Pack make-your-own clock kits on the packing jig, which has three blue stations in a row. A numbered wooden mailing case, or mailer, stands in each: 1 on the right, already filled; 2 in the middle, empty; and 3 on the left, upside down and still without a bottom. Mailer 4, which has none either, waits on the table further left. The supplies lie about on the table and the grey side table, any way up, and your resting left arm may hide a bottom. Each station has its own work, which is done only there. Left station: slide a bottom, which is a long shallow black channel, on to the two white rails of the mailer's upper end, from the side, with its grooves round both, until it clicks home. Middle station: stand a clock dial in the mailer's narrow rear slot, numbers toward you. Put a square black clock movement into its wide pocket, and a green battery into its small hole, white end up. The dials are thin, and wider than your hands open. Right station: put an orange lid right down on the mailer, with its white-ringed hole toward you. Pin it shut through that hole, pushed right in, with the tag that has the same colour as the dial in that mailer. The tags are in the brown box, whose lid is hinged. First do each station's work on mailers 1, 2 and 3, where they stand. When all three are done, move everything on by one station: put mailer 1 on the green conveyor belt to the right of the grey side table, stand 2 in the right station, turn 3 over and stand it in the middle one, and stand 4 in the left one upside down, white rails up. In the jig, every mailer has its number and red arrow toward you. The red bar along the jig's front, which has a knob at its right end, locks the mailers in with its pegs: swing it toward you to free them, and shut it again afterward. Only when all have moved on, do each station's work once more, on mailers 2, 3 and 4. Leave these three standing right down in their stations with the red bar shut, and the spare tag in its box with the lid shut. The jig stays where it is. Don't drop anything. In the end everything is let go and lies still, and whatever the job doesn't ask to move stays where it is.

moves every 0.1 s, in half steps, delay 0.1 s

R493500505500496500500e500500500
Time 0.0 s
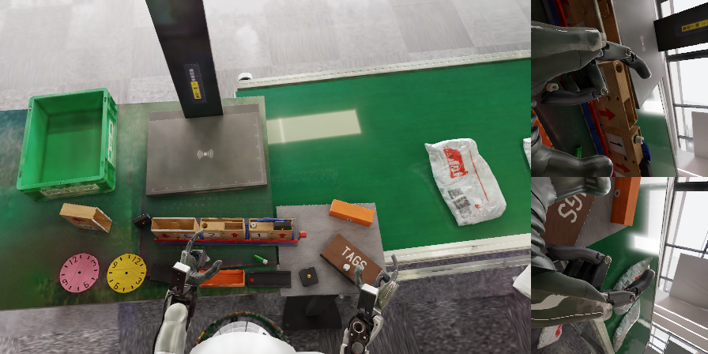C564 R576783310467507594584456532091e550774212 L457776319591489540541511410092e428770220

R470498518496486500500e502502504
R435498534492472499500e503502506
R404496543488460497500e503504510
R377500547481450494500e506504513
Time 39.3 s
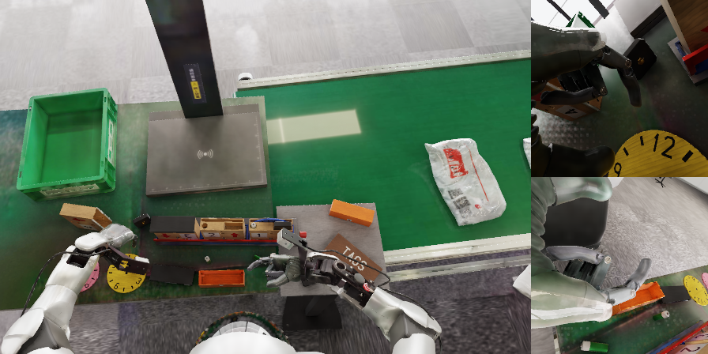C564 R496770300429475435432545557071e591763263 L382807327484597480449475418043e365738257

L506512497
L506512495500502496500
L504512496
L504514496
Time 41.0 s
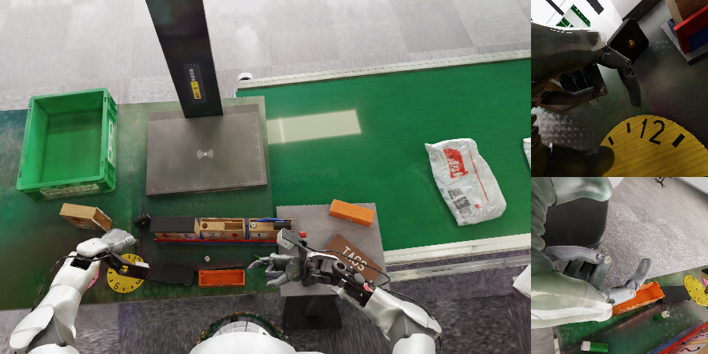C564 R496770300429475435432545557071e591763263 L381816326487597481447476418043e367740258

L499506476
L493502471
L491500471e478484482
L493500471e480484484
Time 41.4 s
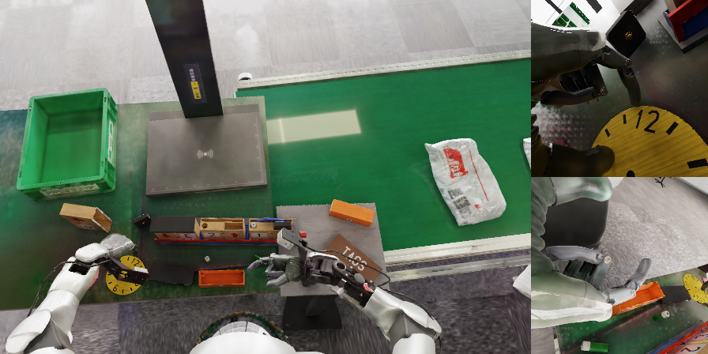C564 R496770300429475435432545557071e591763263 L380816321487597481447477418043e366739256

L491500475
L493502477
L495502478
L496500480
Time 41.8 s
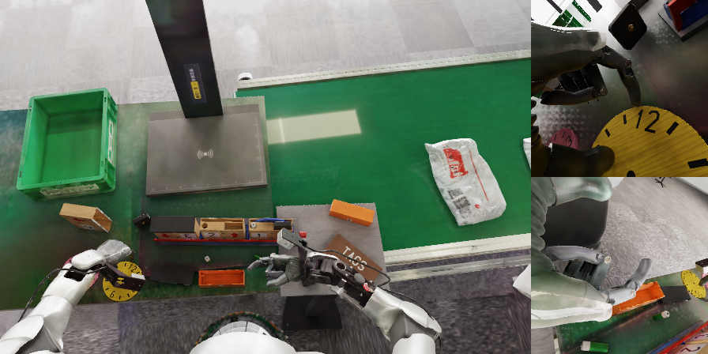C564 R496770300429475435432545557071e591763263 L378816317487597480447476419043e362737253

L496500482
L496500484
L498500486
L499500490
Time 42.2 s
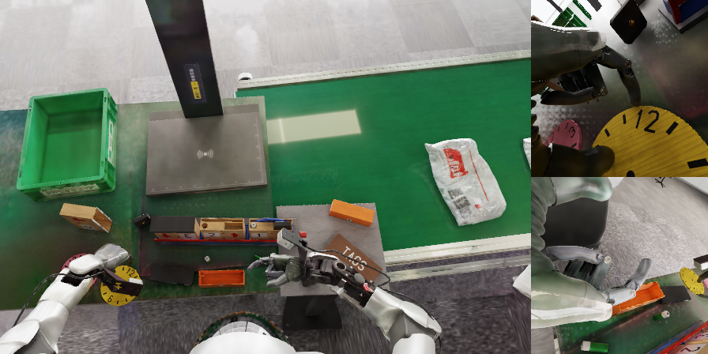C564 R496770300429475435432545557071e591763263 L377816313487597480447476419043e361736250

L499500490
L499500490
L499500490
L499500490
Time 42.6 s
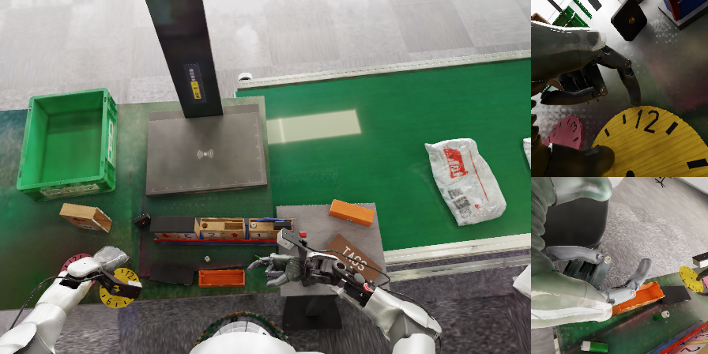C564 R496770300429475435432545557071e591763263 L377816311487597480447476419043e360736249

L499500490
L499500490
L499500490
L499500490
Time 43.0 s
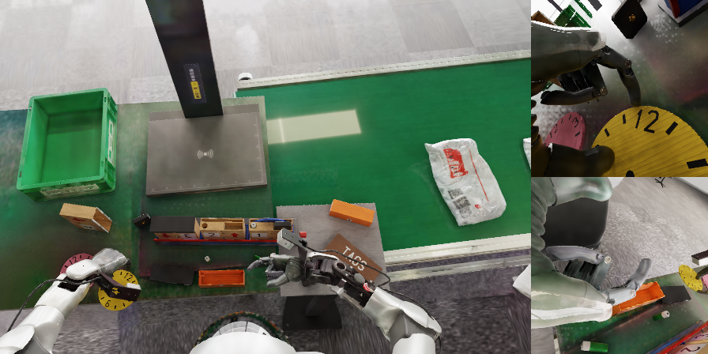C564 R496770300429475435432545557071e591763263 L376816309487597480447476419043e359735247

L499500488
L499500488
L499500490
L499500494
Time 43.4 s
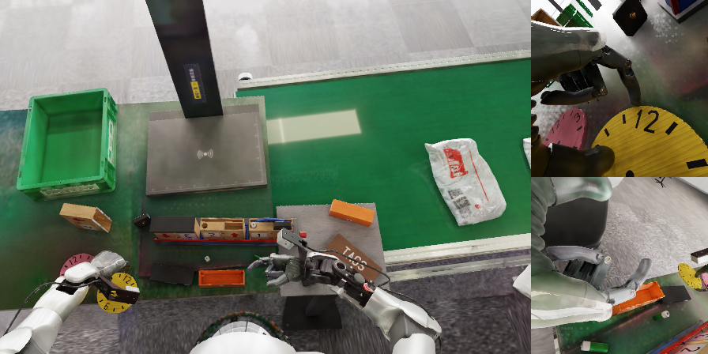C564 R496770300429475435432545557071e591763263 L376816308487597480447476419043e358734246

hold
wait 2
L502488502
L504476504
L501470506
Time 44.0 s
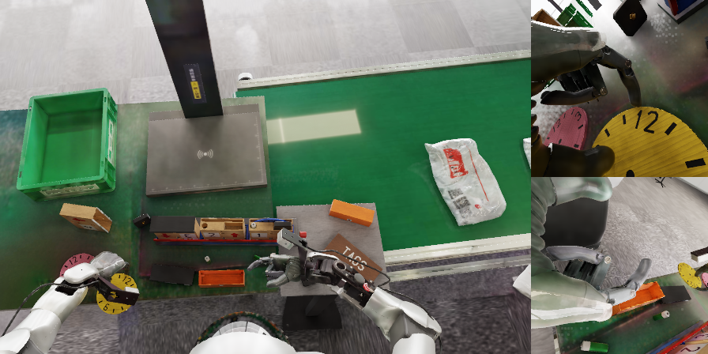C564 R496770300429475435432545557071e591763263 L376815307487597480447476419043e357733246

L501468506
L500480504
L500480500
L499476494
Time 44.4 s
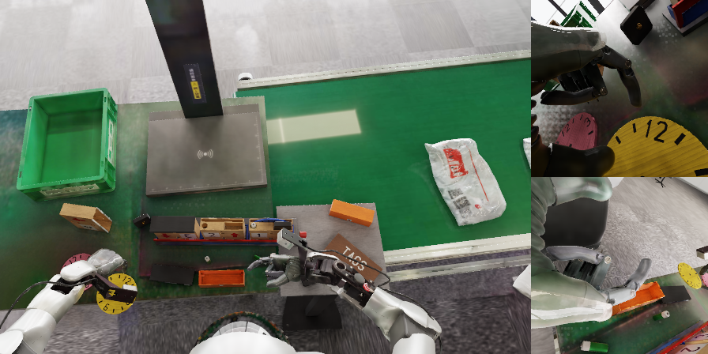C564 R496770300429475435432545557071e591763263 L376810308487597480447476419043e355730245

L497470492
L499472492
L499478494
L500490496
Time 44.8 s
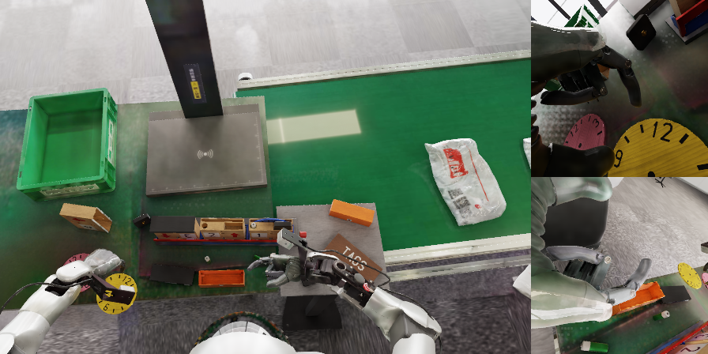C564 R496770300429475435432545557071e591763263 L376805306487597480447476419043e353727243

hold
hold
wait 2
L506498503500500498500e502502502
L523496511503496490500e504510502
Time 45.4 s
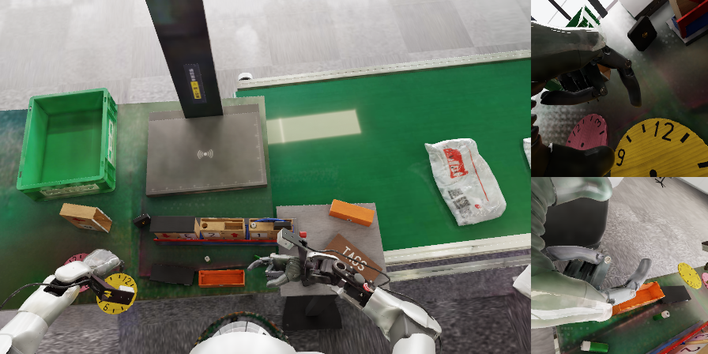C564 R496770300429475435432545557071e591763263 L376804306487597480447476419043e353726242

L553494524508492479500e508520503
L576490533513486470500e514532502
L595482539516482462500e520540500
L604474542515476454500e524548497
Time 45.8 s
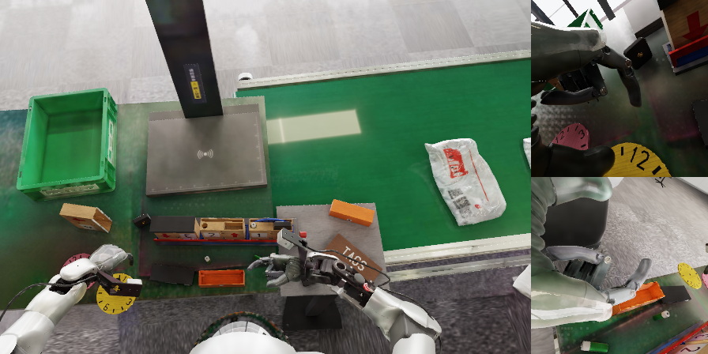C564 R496770300429475435432545557071e591763263 L387802312504599487451490413043e355731242

L606464546514468446500e529556493
L600454549511460438500e537562488
L586448546508454433500e542566479
L563444543504446429500e547568470
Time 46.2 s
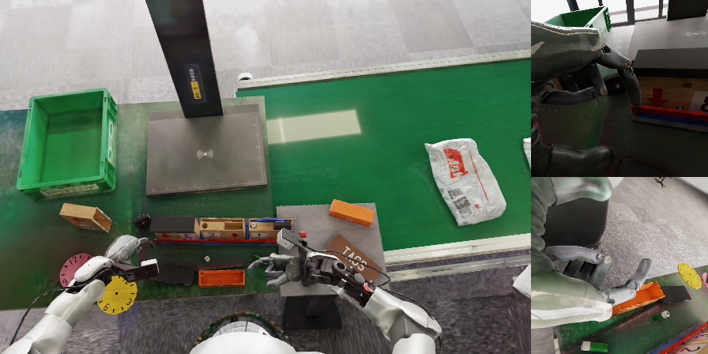C564 R496770300429475435432545557071e591763263 L408791323550587506482516403043e362743239

L534448536497440424500e552566462
L505456528491436421500e557564453
L476472515485432419500e562562445
L450490500479428420500e565556436
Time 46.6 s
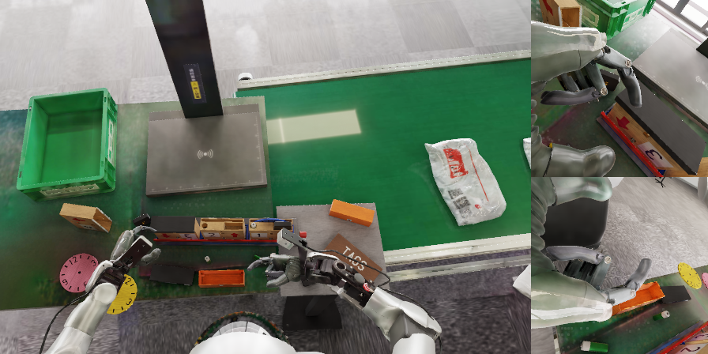C564 R496770300429475435432545557071e591763263 L410782330578555530529510405043e371754232

L429512480472428419500e568548430
L417530459470430417500e572540425
L408548436468430419500e573530421
L410560416467432421500e573520419
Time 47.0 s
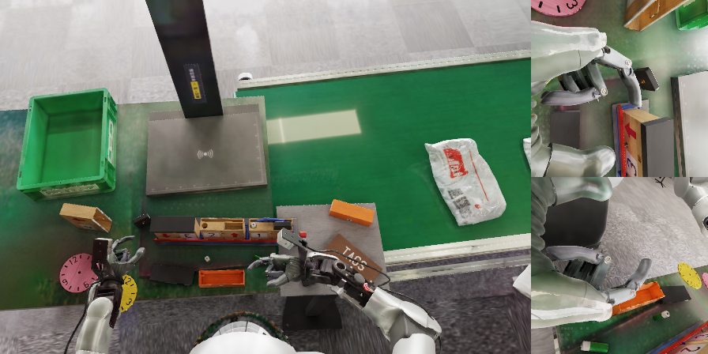C564 R496770300429475435432545557071e591763263 L395784325575517564565463434043e384763219

L418566397469436425500e571512421
L426566386474440429500e572504423
L437562376476444434500e568496428
L449554375481448440500e565490434
